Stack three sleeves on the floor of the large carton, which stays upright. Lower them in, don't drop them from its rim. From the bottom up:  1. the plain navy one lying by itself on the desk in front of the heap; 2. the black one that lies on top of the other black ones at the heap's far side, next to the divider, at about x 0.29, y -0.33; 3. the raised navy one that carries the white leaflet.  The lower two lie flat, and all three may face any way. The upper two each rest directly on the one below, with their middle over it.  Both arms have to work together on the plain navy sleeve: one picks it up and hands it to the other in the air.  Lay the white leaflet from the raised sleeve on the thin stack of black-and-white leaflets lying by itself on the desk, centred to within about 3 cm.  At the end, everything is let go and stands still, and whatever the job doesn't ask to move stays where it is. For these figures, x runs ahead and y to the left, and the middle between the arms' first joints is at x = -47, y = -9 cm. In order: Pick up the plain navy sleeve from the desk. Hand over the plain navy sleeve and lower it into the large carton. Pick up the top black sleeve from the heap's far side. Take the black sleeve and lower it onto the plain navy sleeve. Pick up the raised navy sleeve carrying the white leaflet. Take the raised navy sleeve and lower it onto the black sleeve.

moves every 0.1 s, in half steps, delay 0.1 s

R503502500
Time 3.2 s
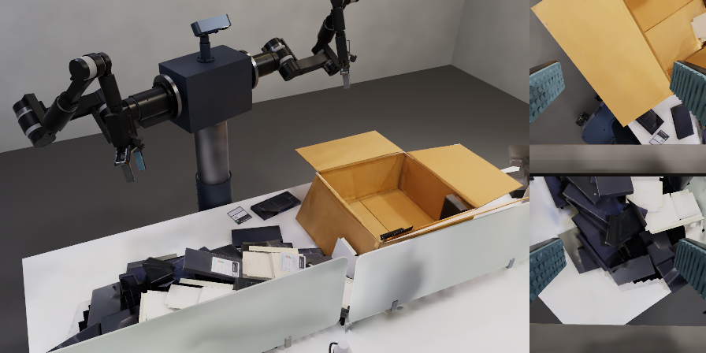C535 R402720563520595477486479403086 L585719727520595478483481403085

R513506504503496505500
R527512508506494511500
R542522513508492515500
R553532518511490518500
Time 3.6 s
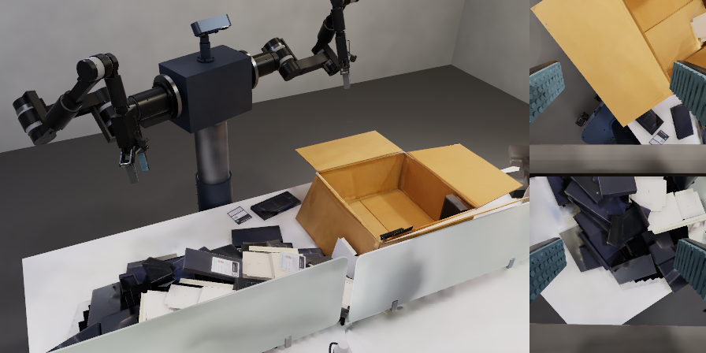C535 R406721564515597479489481402085 L585719727520595478483481403085

R564542528514488520500
R573554538516484525500
R579566552518482524500
R582576568521484524500
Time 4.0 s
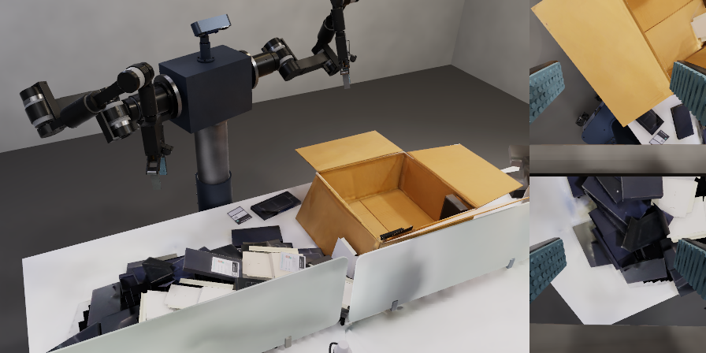C535 R420731570502599490499490401085 L585719727520595478483481403085

R580584582523482526500
R575590596523482526500
R567590605523484523500
R556584612522484520500
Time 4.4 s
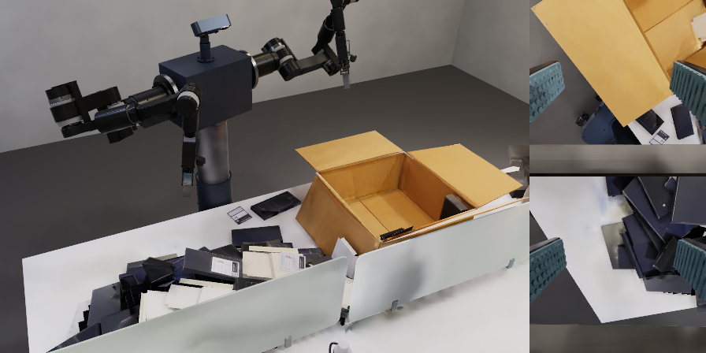C535 R436748587485599505510506401085 L585719727520595478483481403085

R542576612521484519500
R531566606521486516500
R524554596518490513500
R513538573512492511500
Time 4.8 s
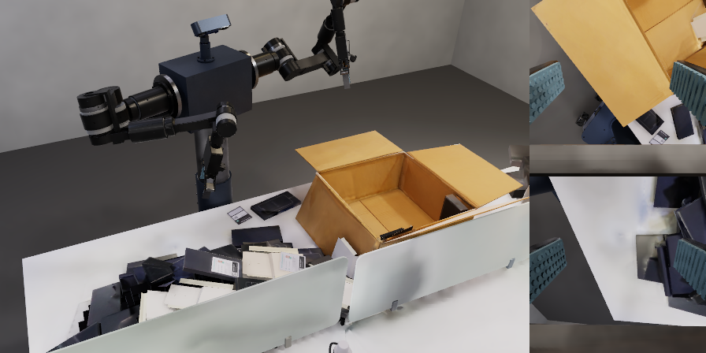C535 R445763608472595517517522404085 L585719727520595478483481403085

R507522546509494505500
R503510521506496503500
R499504507
R499502504
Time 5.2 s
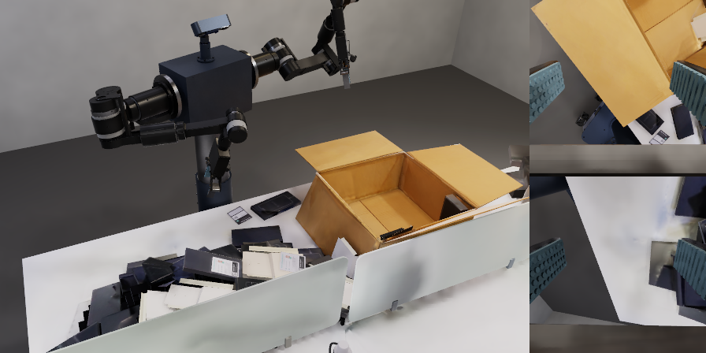C535 R447767616468593521519527406085 L585719727520595478483481403085

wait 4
R514512499499502499500
R555542498495506493500
R605582500492510485500
R640618505489512479500
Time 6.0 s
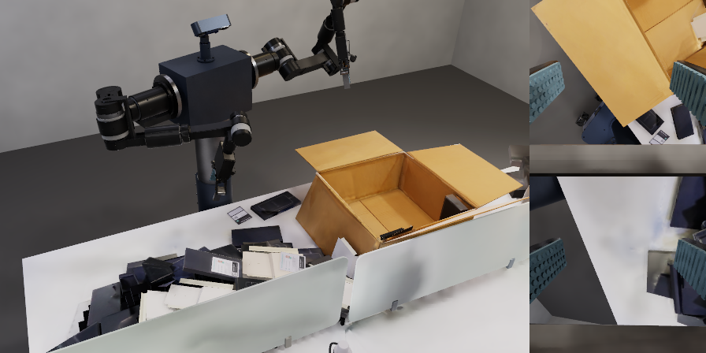C535 R455773616472594520517525405085 L585719727520595478483481403085

R665642511487512475500
R674656522487510472500
R672658536486508471500
R659648551486504471500
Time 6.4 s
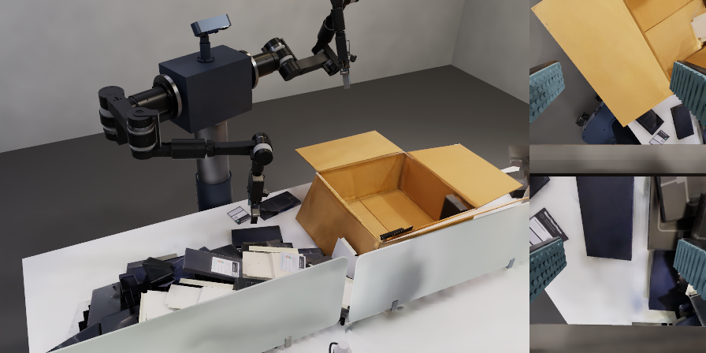C535 R491803618493599511512512401085 L585719727520595478483481403085

R636628560487500472500
R608600562490498475500
R574568555495498482500
R542540537498498490500
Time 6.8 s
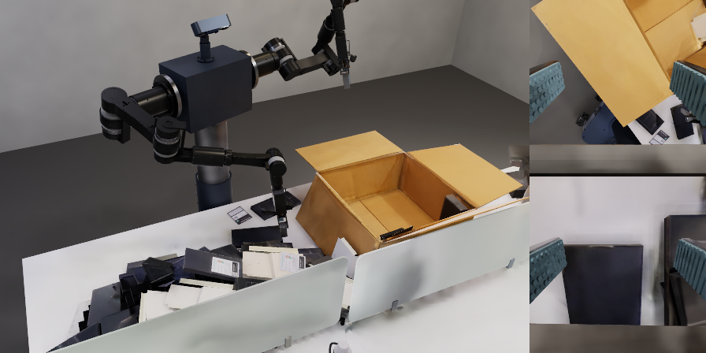C535 R518828628513599502513501401085 L585719727520595478483481403085

R514514518
R502502504
hold
hold
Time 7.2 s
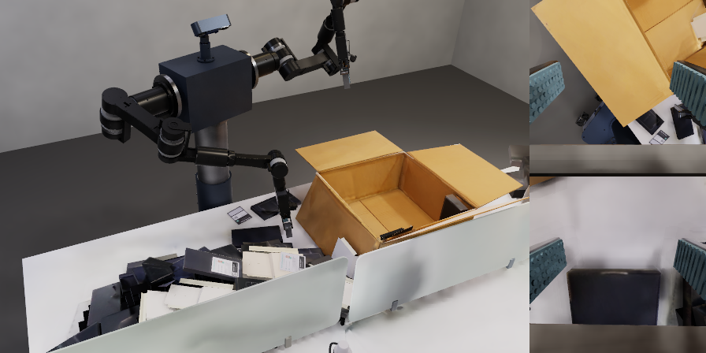C535 R522831632515599502513500401085 L585719727520595478483481403085

hold
R496512502500500500484
R490522505500498500484
R490520505500498500488
R490520502
R490522499
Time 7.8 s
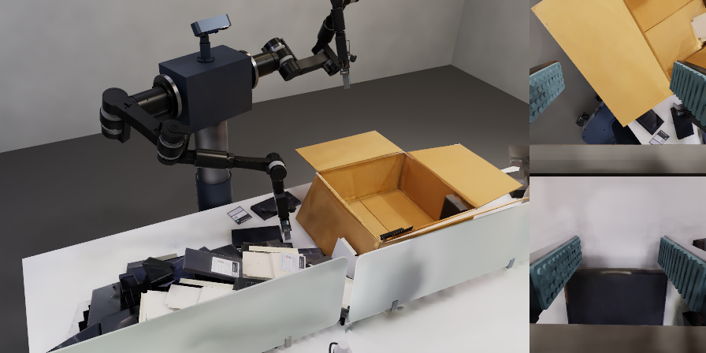C535 R520835632515599502514500401066 L585719727520595478483481403085

R493516499
R484506499499502501500
R476500497
R473500494500502503500
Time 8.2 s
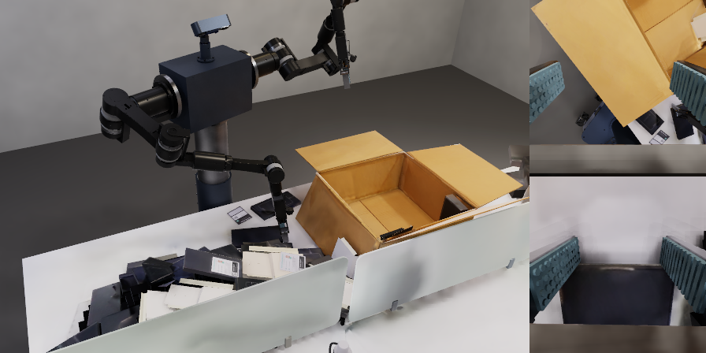C535 R518837632515599502514499401068 L585719727520595478483481403085

R471502493500504506500
R471502496
R476500497
R476500494499502504500
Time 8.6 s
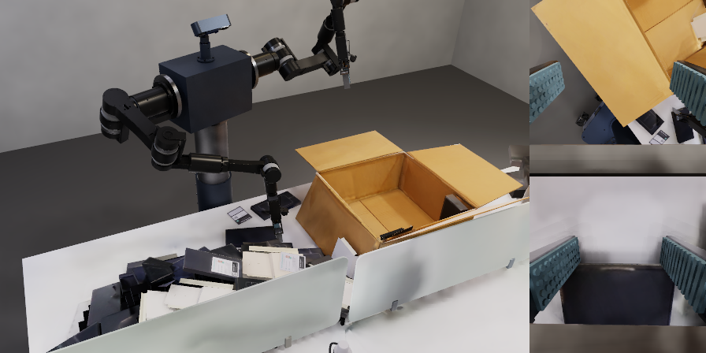C535 R512837631513599501512500401068 L585719727520595478483481403085

R473500494499504504500
R470500497499502504500
R470502495499502504500
R471502496500504506500
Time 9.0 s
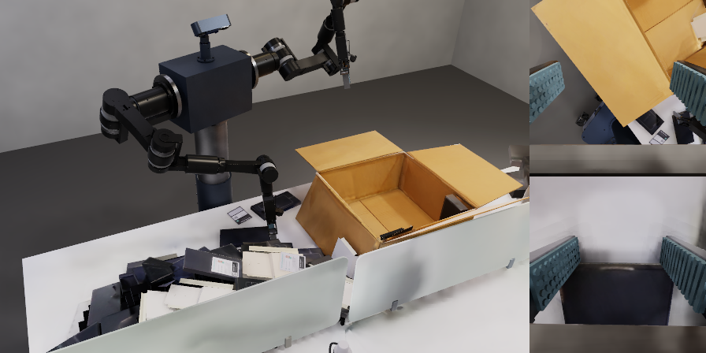C535 R506837630510600500510499401068 L585719727520595478483481403085

R471500496
R476500497500502503500
R474502499499502504500
R472500499499502504500
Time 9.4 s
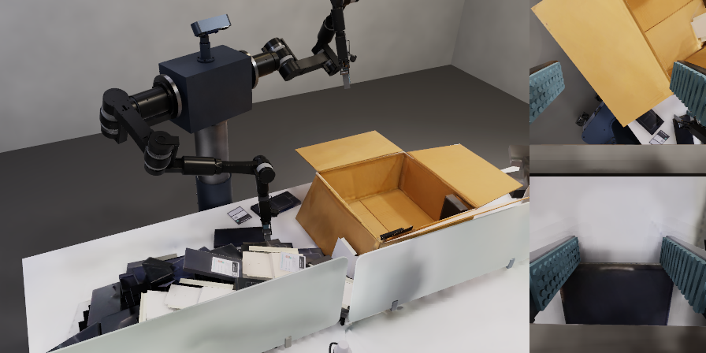C535 R501838630507600500508500400068 L585719727520595478483481403085

R470500497499502504500
R471502496499504504500
R472502499502504504500
R473500497502502504500
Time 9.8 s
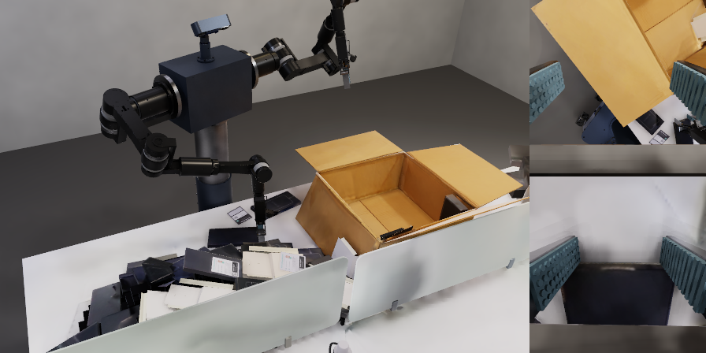C535 R495838629504600500506499400068 L585719727520595478483481403085

R474500496
R474500499500502503500
R472502499
R472500499500502503500
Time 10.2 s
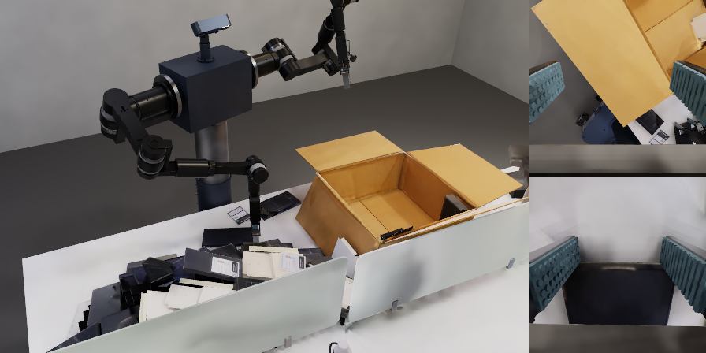C535 R489838629502600500505500400068 L585719727520595478483481403085

R470500497499504504500
R472500499
R474500499
R477500498499502501500
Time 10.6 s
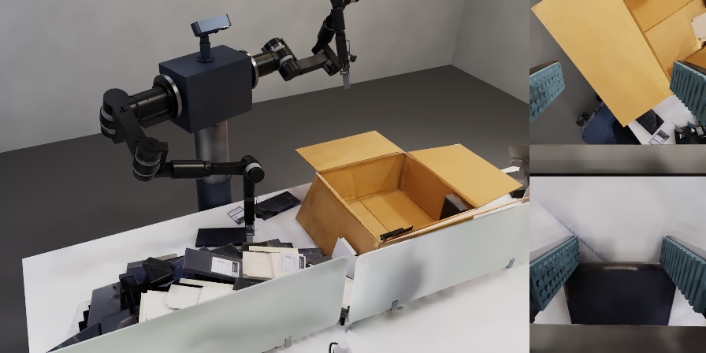C535 R483838629500600500503500400068 L585719727520595478483481403085

R484502499
R486500501
R484500499501502501500
R483500501
